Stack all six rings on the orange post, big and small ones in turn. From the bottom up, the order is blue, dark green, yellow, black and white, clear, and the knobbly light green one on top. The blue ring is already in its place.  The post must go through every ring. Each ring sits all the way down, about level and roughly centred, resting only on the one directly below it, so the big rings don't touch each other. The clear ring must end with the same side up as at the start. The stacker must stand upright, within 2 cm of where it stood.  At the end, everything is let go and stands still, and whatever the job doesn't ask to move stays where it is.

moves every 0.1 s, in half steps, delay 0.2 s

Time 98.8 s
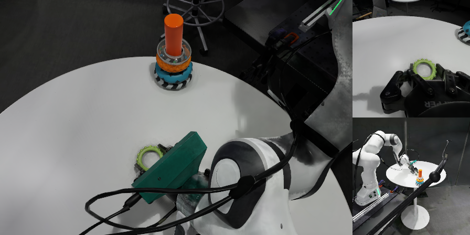C564 R488642291443560557572502570065e580520319

hold
R500478500
R500456500
R502426516500504500490
R506402531502506500490
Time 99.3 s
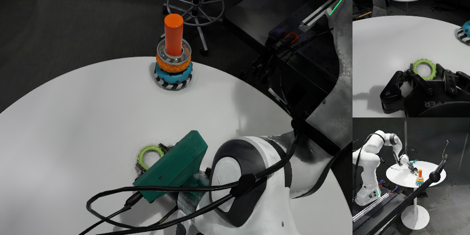C564 R489641292443560557572502570065e581516321

R513382565502512500490
R520370594504516499490
R527364615505520497490
R529394590505518497490
R534394592505518497490
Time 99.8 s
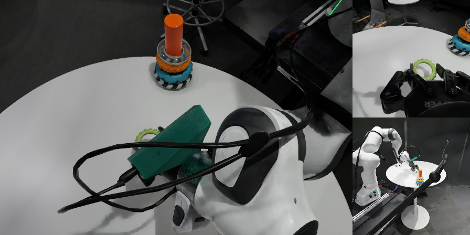C564 R489626301446560559575503566065e584506326

R535392596505518497490
R536380608505520497490
R534368617505522497490
R535362619503522495490
R537370621503522495490
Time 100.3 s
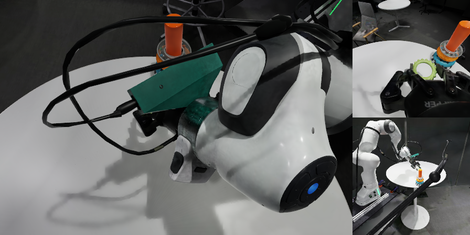C564 R493609319452559565582503557065e589490337

R538384622503522495490
R537418610503520495490
R532448593503516495490
R527468574503512495490
R520478555503510495490
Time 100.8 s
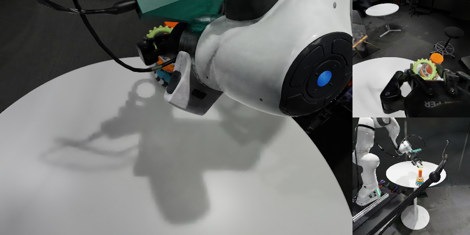C564 R497592340461559570588503547065e596478349

R512482540503508497490
R506482530501506498490
R500482525502506500490
R497480519
R494480518
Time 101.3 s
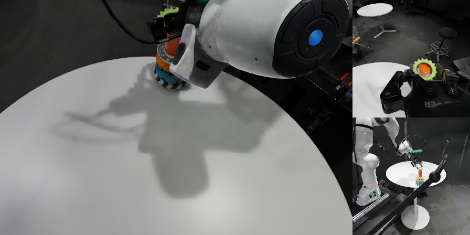C564 R501593349465559572590500543065e598476353

R494480516500504502490
R492482517
R490480511
R487480505
R486478502
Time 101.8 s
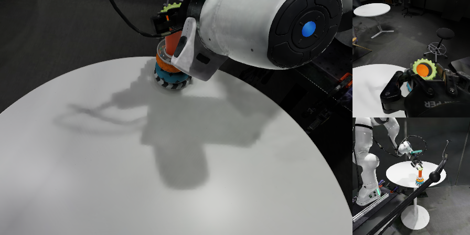C564 R503593353467559573591499542065e599475355

R483478498
R483478498
R483478496
R483480496
R484484496
R489490497
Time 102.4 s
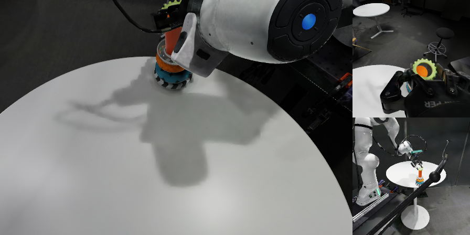C564 R502592353467560573591500541065e599475355

R491496498
R496500501
hold
hold
hold
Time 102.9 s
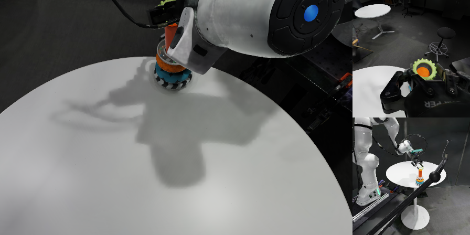C564 R501591353466559573591501542065e599474356

R498508500501502498490
R498516500500502498490
R498520499
R498526499496502499490
R497532497
R495536495
R494540493
R494544491
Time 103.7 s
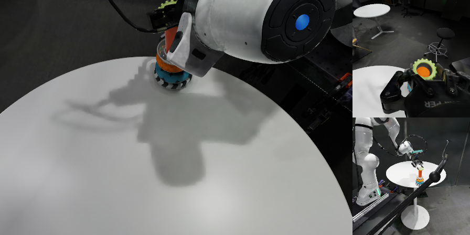C564 R501593354467559573591500541065e598476354

R491554490
R489564490
R488570493
R488570495
R490562494
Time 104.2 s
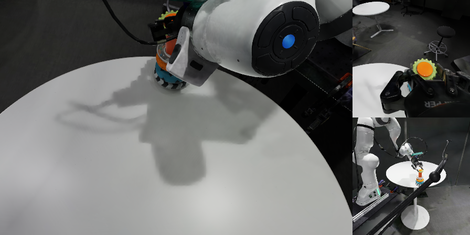C564 R501601353467560573591499541065e595478351

R493552496
R495542495
R497534495
R497530495
R499528496
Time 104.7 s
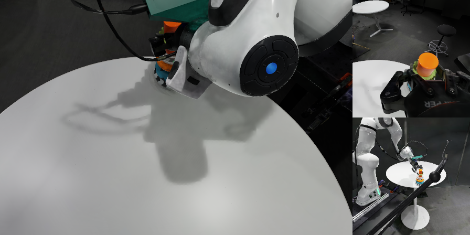C564 R501609353468560573591499541065e591482348

R499528496
R500526498
R501524498
R499520496
R499516496
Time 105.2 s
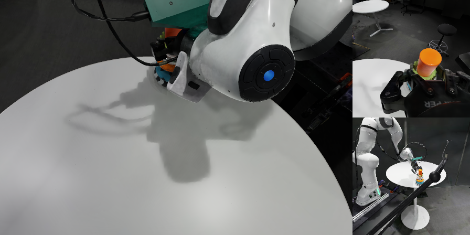C564 R501612353467560573591499541065e589483347

R499512496
R499510496
R499510496497500503524
R499510496497500503524
R500510498497500503524
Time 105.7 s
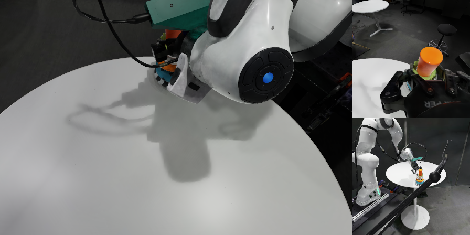C564 R501613353467560573591500541065e589484346

R500508498496500501517
R500504500498500500507
hold
hold
hold
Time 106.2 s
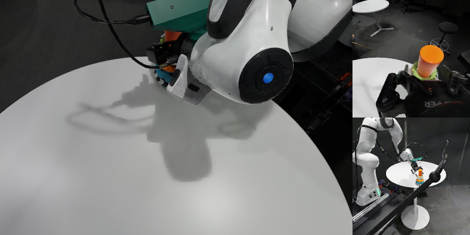C564 R501614353467560572591501541089e589484346

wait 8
R512492481
R519484462
R530472439
R539460420
R535460437
R537454437502506500500
R537456443502508500500
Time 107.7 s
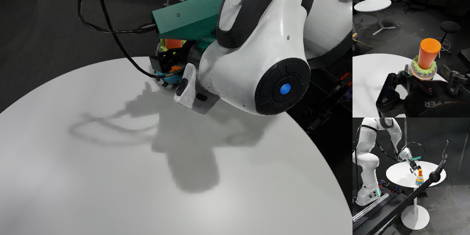C564 R504612344464561571590502544089e591483345

R536456445501508498500
R534458448503508497500
R531464459503506497500
R528470466503506495500
R526474471503506495500
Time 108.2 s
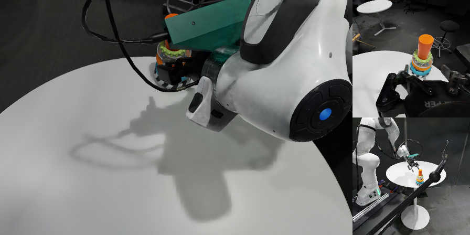C564 R508606334464561571590504543089e594482344

R525476475503506495500
R525476477503506495500
R525476477502506493500
R525476477504506493500
R525476477504504493500
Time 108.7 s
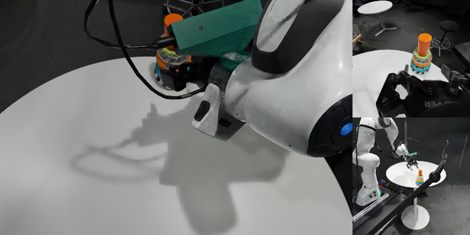C564 R509605331464561571590504543089e595481344

R524478479504504493500
R521482486504504493500
R520484491502504493500
R519486493502504493500
R519486493502504493500
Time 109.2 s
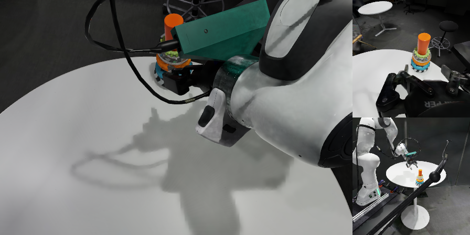C564 R510603329463560571590505543089e596481343

R519486493502504493500
R515486494502504493500
R509490496
R503496497
hold
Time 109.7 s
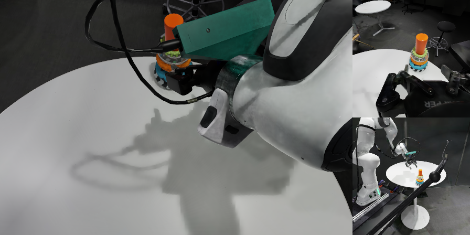C564 R512601328467561572591501541089e597481343

hold
hold
hold
hold
hold
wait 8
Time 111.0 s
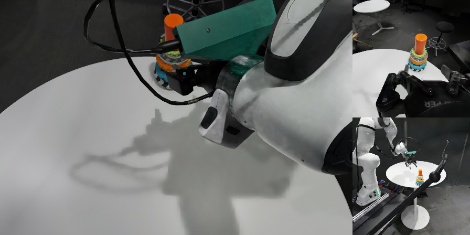C564 R513602328467561572591501541089e597481343

hold
hold
hold
hold
hold
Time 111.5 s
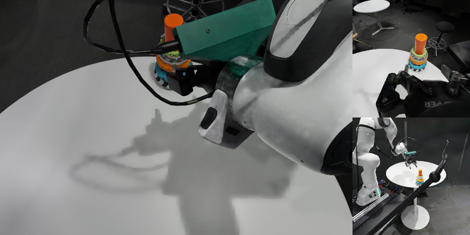C564 R512602328467561572591501541089e597481343

hold
hold
hold
hold
hold
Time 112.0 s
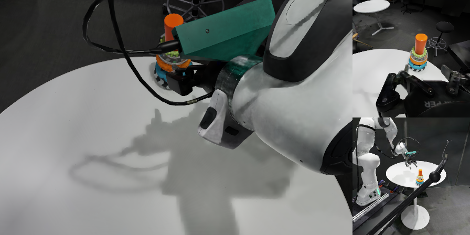C564 R512602328467561572591501541089e597481343

done
